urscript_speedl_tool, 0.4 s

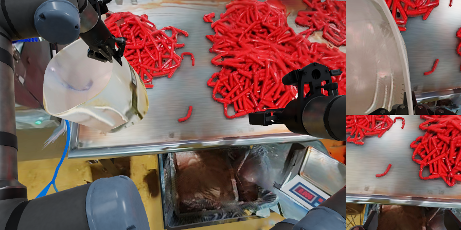R 283 463 253, -8 87 48, 99 0 17, 88. L -140 540 472, 35 94 5, 93 -35 13, 5. Camera 879, 7 88 46, 100 -8 0

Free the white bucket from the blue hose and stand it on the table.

speedl(in_tool([0.000, 0.000, 0.000, 0.00, 0.00, 0.00]), a=5) # right
rq_move(0) # right
speedl(in_tool([0.000, -0.001, -0.002, 0.00, 0.00, 0.00]), a=5) # left
rq_move(254) # left
